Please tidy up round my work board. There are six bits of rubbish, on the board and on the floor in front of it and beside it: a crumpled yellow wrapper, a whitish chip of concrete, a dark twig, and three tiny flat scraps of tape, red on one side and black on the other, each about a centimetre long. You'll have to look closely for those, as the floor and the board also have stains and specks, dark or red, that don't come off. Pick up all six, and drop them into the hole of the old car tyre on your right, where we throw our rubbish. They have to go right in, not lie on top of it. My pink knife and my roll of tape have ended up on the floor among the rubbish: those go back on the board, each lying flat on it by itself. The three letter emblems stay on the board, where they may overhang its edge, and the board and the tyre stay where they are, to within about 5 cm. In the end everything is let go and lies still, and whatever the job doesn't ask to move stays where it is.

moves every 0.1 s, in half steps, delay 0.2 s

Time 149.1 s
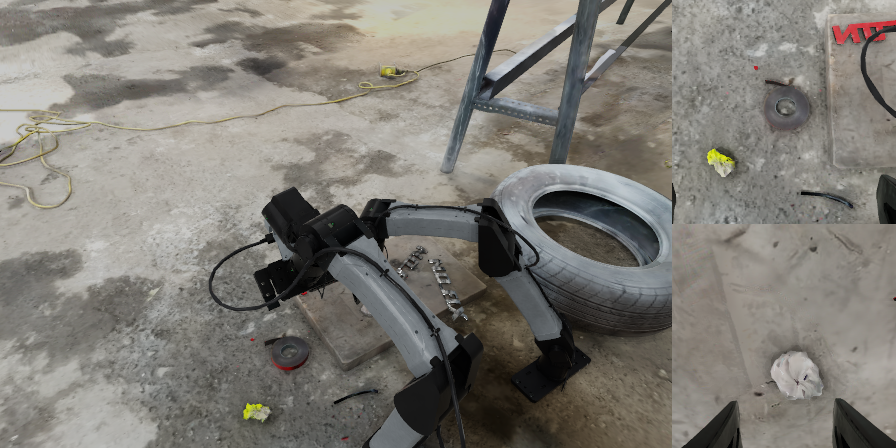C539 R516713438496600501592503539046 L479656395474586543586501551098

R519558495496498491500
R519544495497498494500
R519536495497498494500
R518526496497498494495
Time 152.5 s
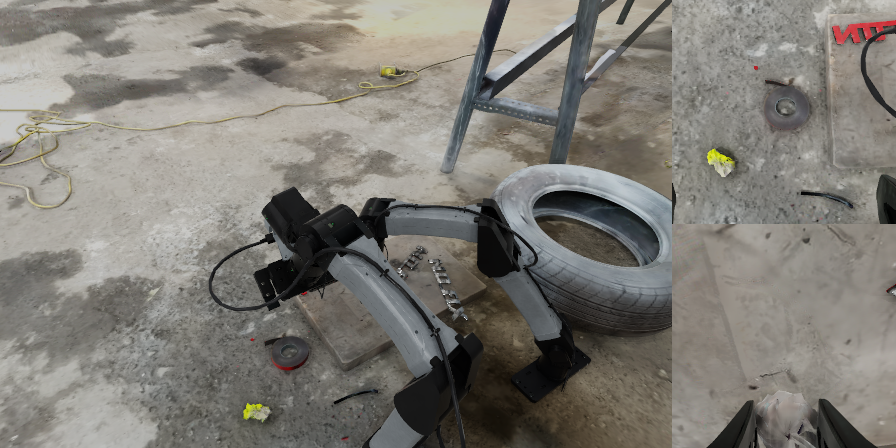C539 R518711438499600500592501539031 L479656395474586543586501551098

hold
R511494504500500500504
R523488508
R555470517501508503500
R587452528503514504500
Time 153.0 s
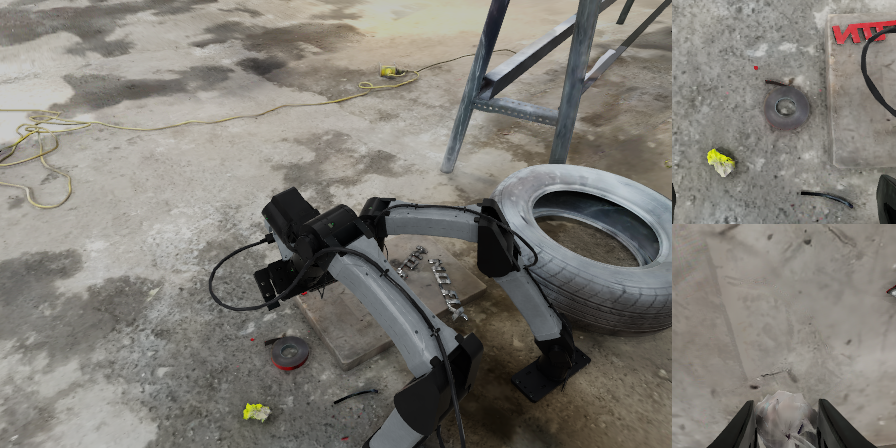C539 R519712438500600499592500540031 L479656395474586543586501551098

R619424545506522510500
R634410556508526514500
R649414557508530514500
R654424556508532511500
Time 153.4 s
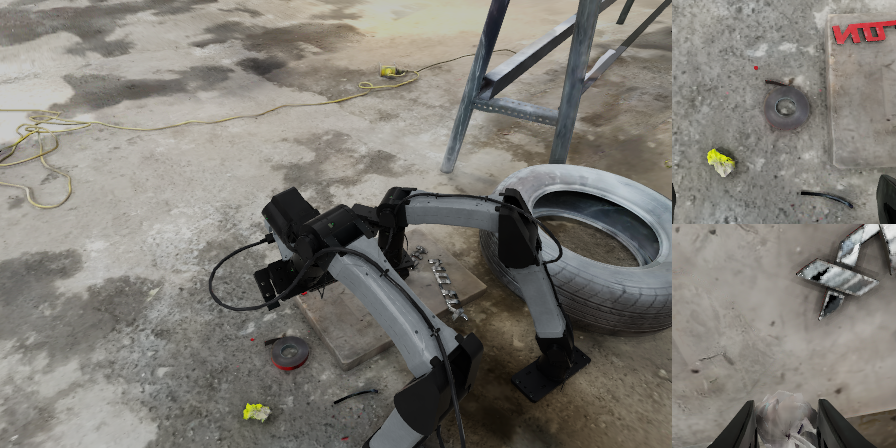C539 R536703443498600500595501530031 L479656395474586543586501551098

R659436551507536508500
R658442549508540507500
R662446546507546504500
R663450544507548504500
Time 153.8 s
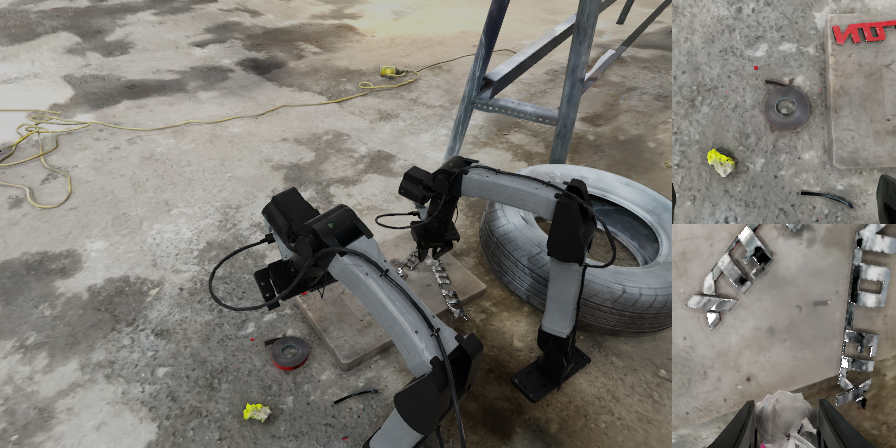C539 R561690455492599506599508508031 L479656395474586543586501551098

R665456545508554502500
R663462544508556502500
R663468544506558501500
R662468546507560499500
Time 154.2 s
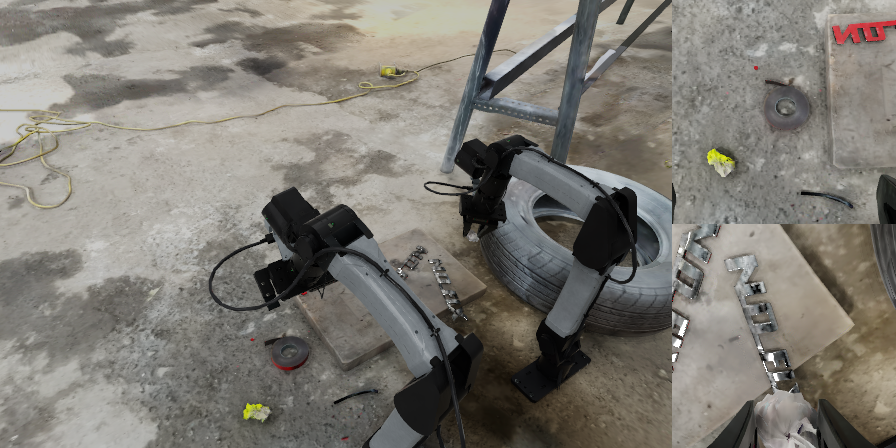C539 R588680465492599513596511476031 L479656395474586543586501551098

R660468550512558500500
R658466553514558499500
R661480552513554498500
R662494555509552496500
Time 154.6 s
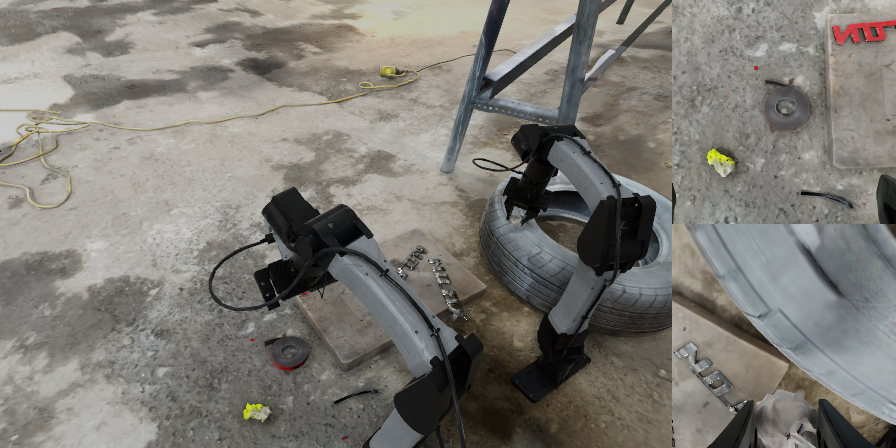C539 R620675474499598520578513439031 L479656395474586543586501551098

R662514558507546495500
R660522561510542494500
R656546557508536493500
R650562551508532493500
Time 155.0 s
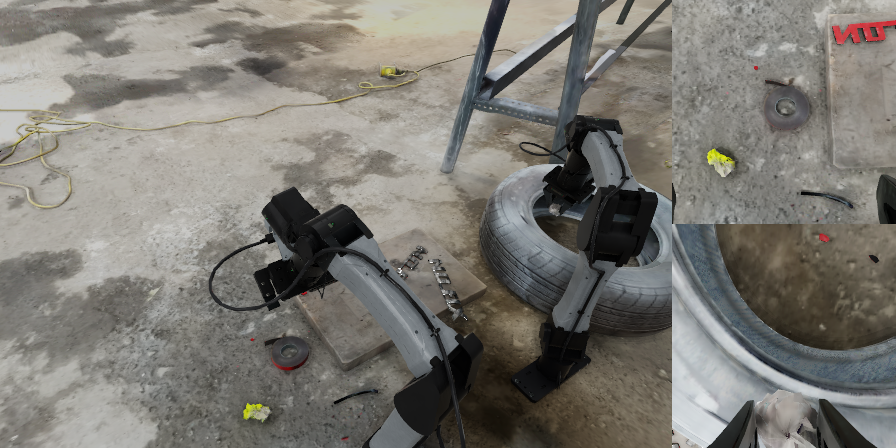C539 R648677484507597524558516420031 L479656395474586543586501551098

R632592543506524494500
R614618533503520495500
R576636512497512496500
R548642497494506499500
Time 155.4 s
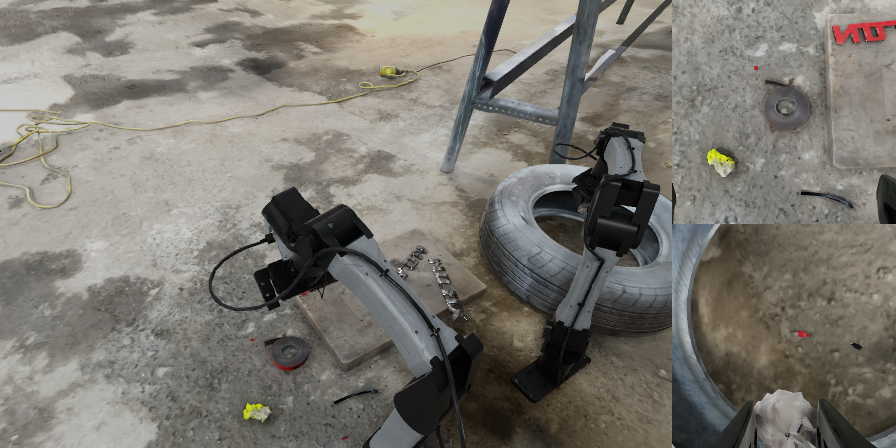C539 R669688494515594531547521414031 L479656395474586543586501551098

R523608488493502501500
R513578484493502501500
R508546486496502500516
R505532487496502500516
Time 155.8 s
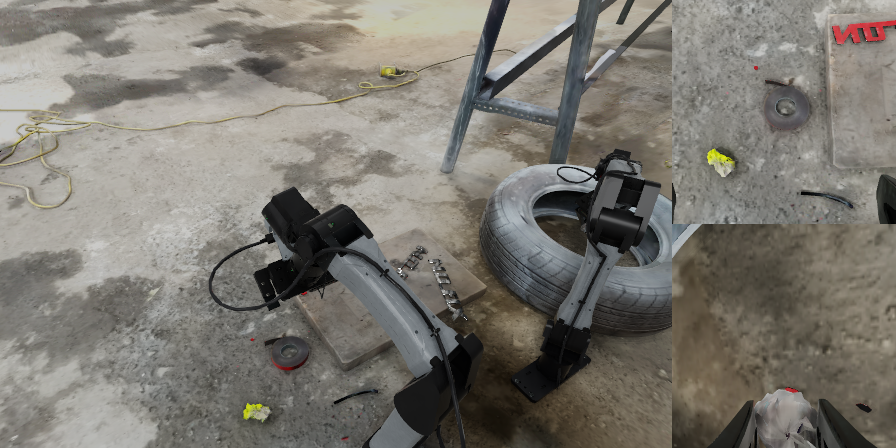C539 R675705496516594530545520413031 L479656395474586543586501551098

R503526486496502500510
R503524486
R502524483
R503522486
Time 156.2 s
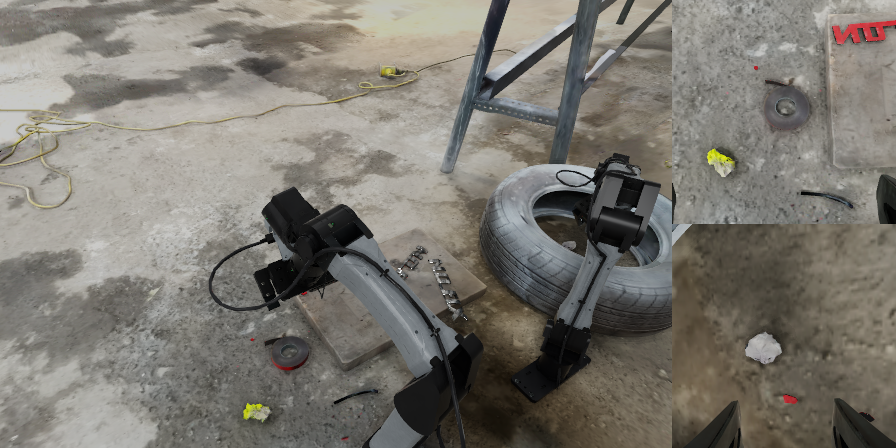C539 R676706496516594530545520413045 L479656395474586543586501551098

R502514488
R503508495
R502504496
hold
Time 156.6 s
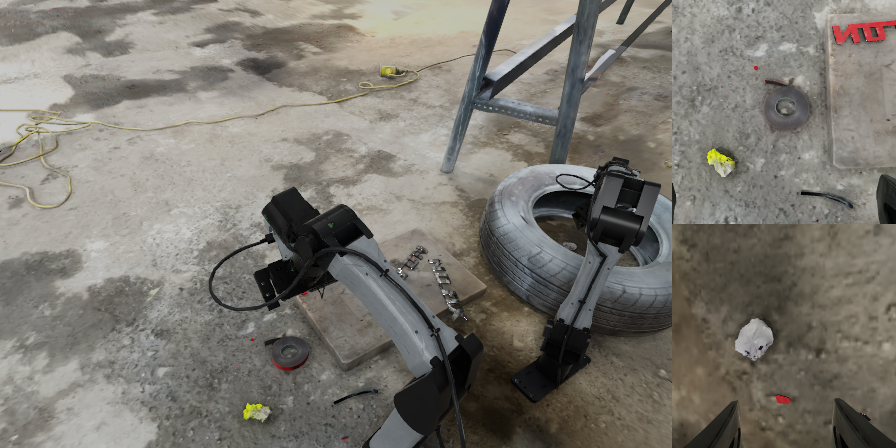C539 R675708494516594529544519413045 L479656395474586543586501551098

hold
L496512503498500499460
L494524506495500497460
L486562513488500493467
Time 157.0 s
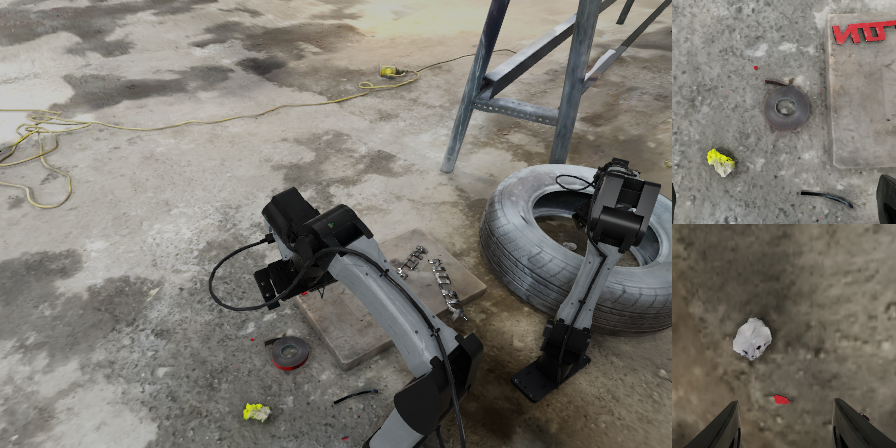C539 R676709494516594529544519413045 L479656395474586543586501551076

L479592518481498489485
L470632525471498482493
L467654530467498482500
L466666532463498480500
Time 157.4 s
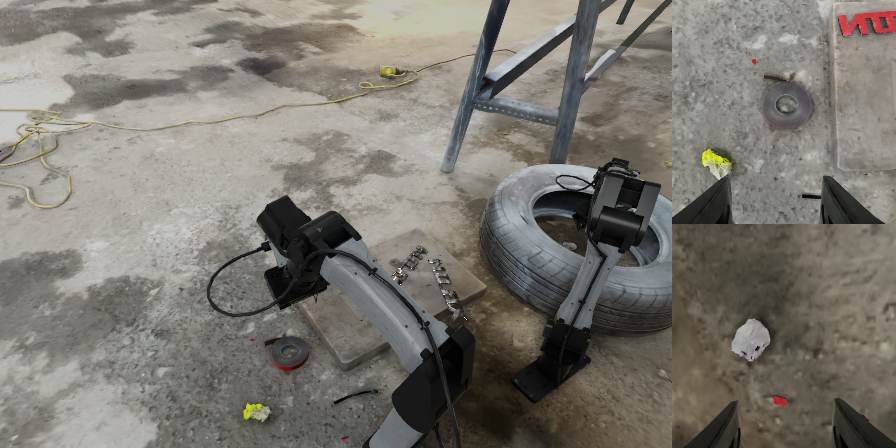C539 R676709494516594529544519412045 L476668398478590537586500552044

L468670528463498480500
L468666526463498480500
L470666525463498480500
L474646522468500484500
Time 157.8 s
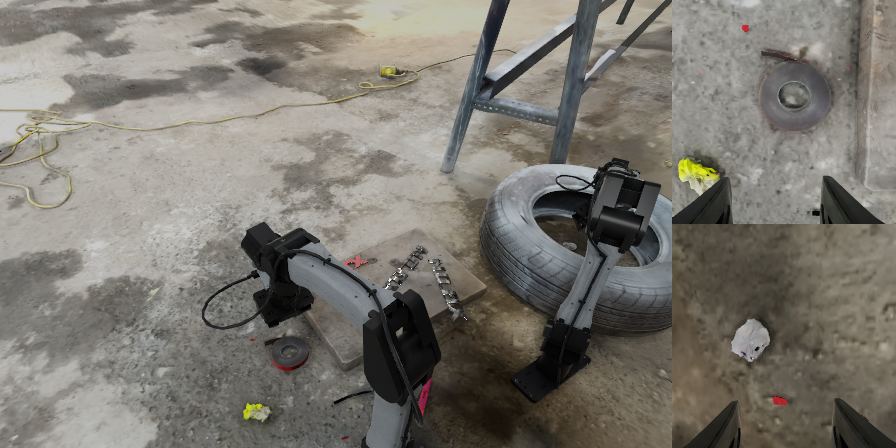C539 R676709494516594529544519412045 L469696404490598519585499552044

L479630518471500486500
L487590511478500490500
L488560509484500496500
L487522511495500502500
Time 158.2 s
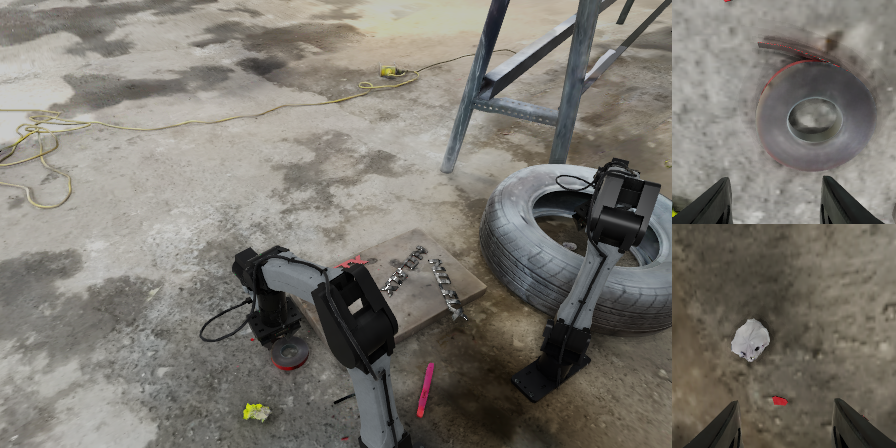C539 R676709494516594529544519412045 L466719407501600502585498552044

L488504514
L489498512
L490498510
L492500510
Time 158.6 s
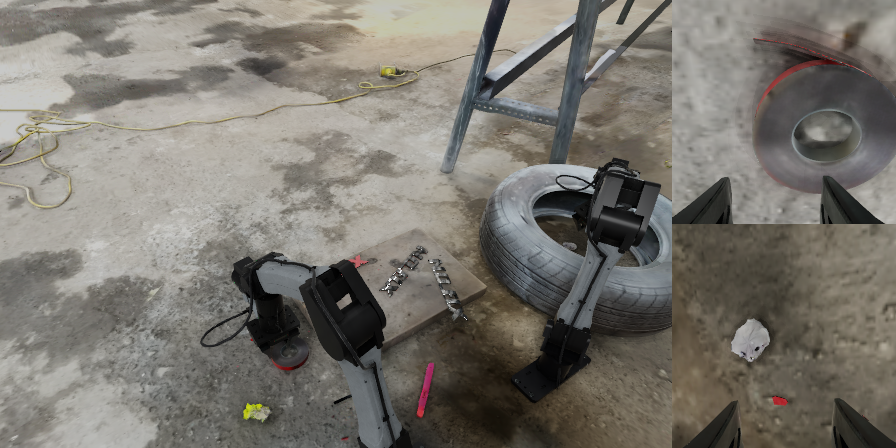C539 R676709494516594529544519412045 L466722407503600500585498552044

L492500510
L494502506
L497502505
L499500502
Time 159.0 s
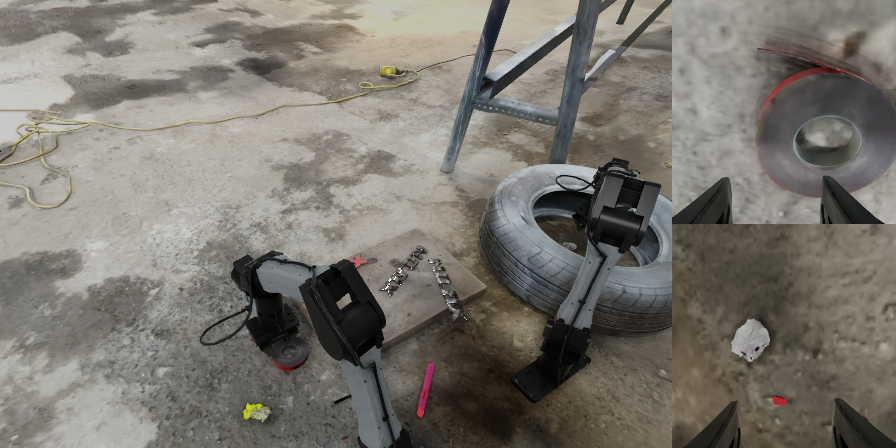C539 R676709494516594529544519412045 L465722408501600500585499552044

hold
hold
hold
hold
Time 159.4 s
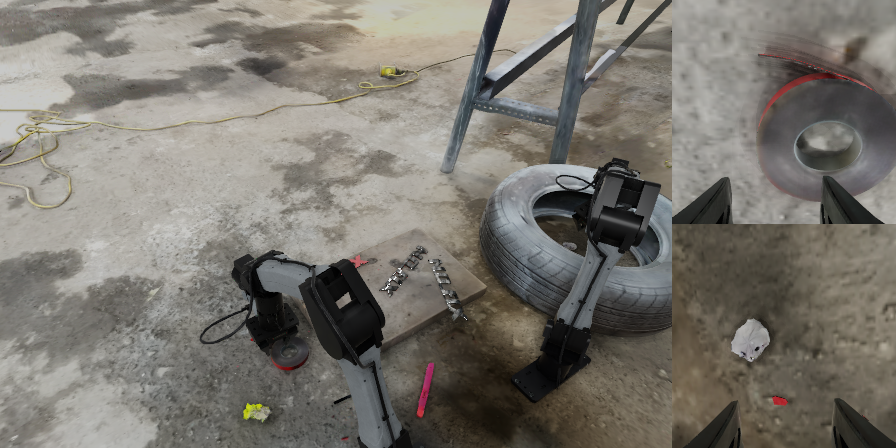C539 R676709494516594529544519412045 L464722408501600500585500552044

L498516499
L497532501
L502548496
L510560485493500496500
L515558481492500493500
L515548481494500494500
